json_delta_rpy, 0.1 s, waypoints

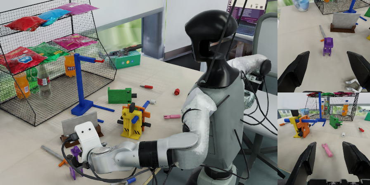R 126 -159 91, 95 29 -9, 29 -96 -1, 50. L 236 351 145, 80 -32 -50, -38 -93 0, 70. Camera -261 819 710, 48 -73 -49, -84 -55 0

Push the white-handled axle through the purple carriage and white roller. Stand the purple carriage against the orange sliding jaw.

{"right": {"position": {"x": -12.7, "y": -26.2, "z": -10.0}, "rotation": {"roll": 1.5, "pitch": 13.3, "yaw": -16.8}}, "left": {"position": {"x": -0.8, "y": -0.3, "z": -0.1}, "rotation": {"roll": 0.0, "pitch": 0.0, "yaw": 0.1}}}
